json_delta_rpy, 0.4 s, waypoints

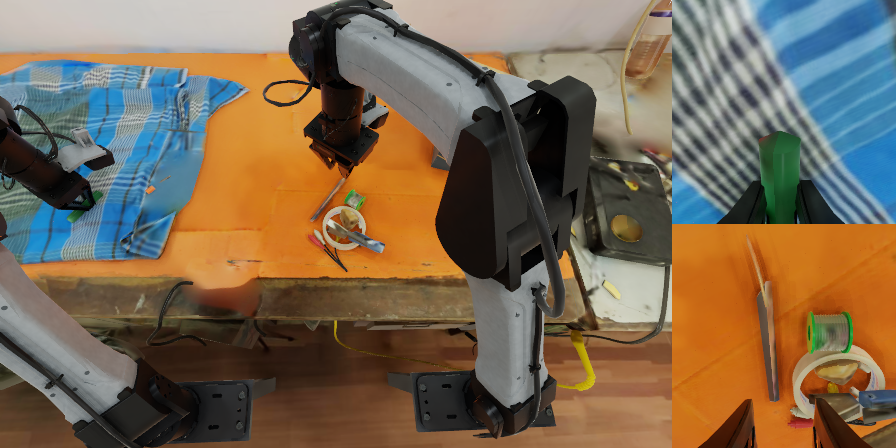R 377 -22 106, -2 0 -100, -61 -79 2, 30. L 364 476 19, -1 -3 -100, -56 -83 3, 16. Camera 57 3 567, 41 -3 -91, -4 -100 2

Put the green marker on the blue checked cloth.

{"right": {"position": {"x": 1.9, "y": 12.8, "z": -13.7}, "rotation": {"roll": 0.2, "pitch": -1.0, "yaw": -0.4}, "grip": 0.30}, "left": {"position": {"x": -1.4, "y": 6.4, "z": -3.4}, "rotation": {"roll": 1.1, "pitch": 0.4, "yaw": -0.4}, "grip": 0.00}}
